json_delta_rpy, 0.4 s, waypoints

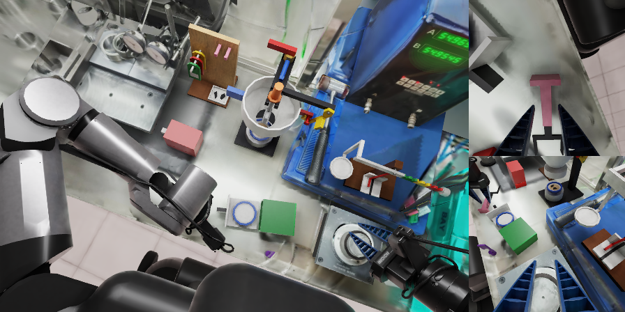R 280 -256 173, 37 65 -67, 87 -49 1, 26. L 205 131 28, 0 0 -100, -89 46 0, 33. Camera 159 44 882, 26 3 -96, 33 -94 6

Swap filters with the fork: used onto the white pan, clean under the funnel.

{"right": {"position": {"x": 0.1, "y": -0.2, "z": -0.2}}, "left": {"position": {"x": -0.6, "y": 1.0, "z": -11.9}, "rotation": {"roll": 0.0, "pitch": 0.0, "yaw": 0.1}, "grip": 0.00}}
